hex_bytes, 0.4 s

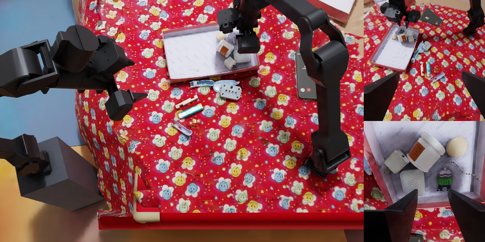R 171 846 596, 0 100 4, -3 -4 100, 41. L -116 649 348, 70 66 28, 38 -2 -93, 86. Camera 934, -2 94 35, 100 2 0

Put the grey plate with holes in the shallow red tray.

8356246677DF7F19C56DA800800800800800800000
